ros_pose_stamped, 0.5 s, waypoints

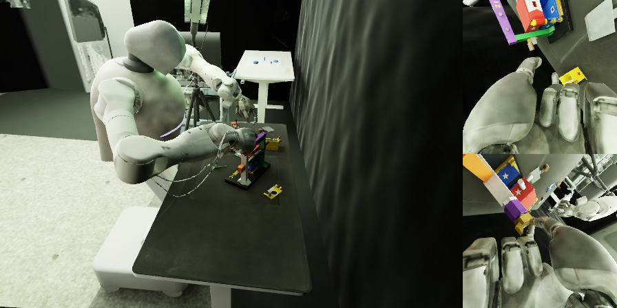R 458 -56 228, 2 72 -70, -99 10 7, 5, tips -45 -89 189, -43 -98 188, -28 -79 96, -7 -84 89, 10 -90 78. L 474 239 178, 22 -72 -66, 49 67 -56, 40, tips -46 69 196, -44 118 196, -25 77 97, -6 79 93, 13 85 83. Camera 473 -1095 816, -6 84 -53, 100 7 0
right_pose: {position: {x: 0.4582, y: -0.0563, z: 0.2277}, orientation: {x: -0.608, y: 0.692, z: 0.285, w: 0.265}}
right_gripper: {position: 0.0045}
right_thumb: {thumb_x: -0.0447, thumb_y: -0.0886, thumb_z: 0.1890}
right_index: {index_x: -0.0433, index_y: -0.0978, index_z: 0.1882}
right_middle: {middle_x: -0.0276, middle_y: -0.0795, middle_z: 0.0962}
right_ring: {ring_x: -0.0071, ring_y: -0.0836, ring_z: 0.0889}
right_little: {little_x: 0.0100, little_y: -0.0901, little_z: 0.0785}
left_pose: {position: {x: 0.4741, y: 0.2385, z: 0.1776}, orientation: {x: 0.196, y: 0.891, z: -0.357, w: 0.202}}
left_gripper: {position: 0.0402}
left_thumb: {thumb_x: -0.0462, thumb_y: 0.0694, thumb_z: 0.1963}
left_index: {index_x: -0.0444, index_y: 0.1181, index_z: 0.1961}
left_middle: {middle_x: -0.0255, middle_y: 0.0770, middle_z: 0.0970}
left_ring: {ring_x: -0.0061, ring_y: 0.0786, ring_z: 0.0927}
left_little: {little_x: 0.0130, little_y: 0.0847, little_z: 0.0835}

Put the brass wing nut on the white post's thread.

right_pose: {position: {x: 0.4595, y: -0.0571, z: 0.2275}, orientation: {x: -0.581, y: 0.717, z: 0.273, w: 0.273}}
right_gripper: {position: 0.0227}
right_thumb: {thumb_x: -0.0447, thumb_y: -0.0886, thumb_z: 0.1891}
right_index: {index_x: -0.0442, index_y: -0.1000, index_z: 0.1895}
right_ring: {ring_x: -0.0071, ring_y: -0.0837, ring_z: 0.0889}
left_pose: {position: {x: 0.4741, y: 0.2384, z: 0.1776}, orientation: {x: 0.196, y: 0.891, z: -0.357, w: 0.201}}
left_gripper: {position: 0.0430}
left_thumb: {thumb_x: -0.0462, thumb_y: 0.0696, thumb_z: 0.1963}
left_index: {index_x: -0.0442, index_y: 0.1175, index_z: 0.1960}
left_ring: {ring_x: -0.0061, ring_y: 0.0786, ring_z: 0.0928}
left_little: {little_x: 0.0129, little_y: 0.0849, little_z: 0.0833}
